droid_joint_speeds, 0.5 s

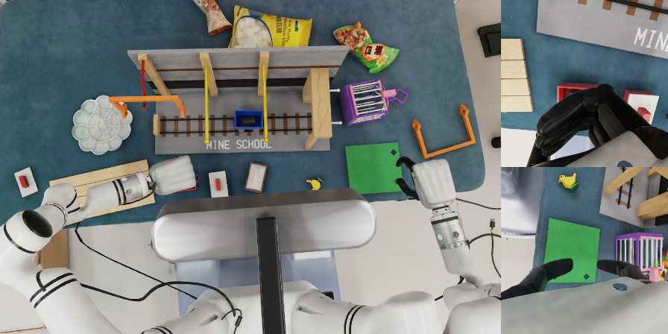R joints 5 -64 -6 -95 -91 89 -11, 291 -376 149, 35 39 -85, 91 8 41, 30, tips 1 99 119, -13 126 147, -18 70 92, -34 75 80, -51 77 69. L joints -58 -77 19 -69 117 64 5, 339 172 67, 0 -1 -100, 12 -99 1, 19, tips -2 99 115, 17 119 145, 20 69 88, 37 74 78, 53 78 69. Camera 193 3 1127, 15 -1 -99, -10 -100 0

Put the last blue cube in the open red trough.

[0.00, 0.00, 0.00, 0.00, 0.00, 0.00, 0.00, 0.67, 0.000, 0.000, 0.000, 0.000, 0.000, 0.000, 0.000, 0.000, 0.000, 0.000, 0.000, 0.000, 0.000, 0.000, 0.000, 0.01, -0.21, 0.04, 0.29, 0.06, 0.08, -0.07, 1.00, 0.000, 0.000, 0.000, 0.000, 0.000, 0.000, 0.000, 0.000, 0.000, 0.000, 0.000, 0.000, 0.000, 0.000, 0.000]
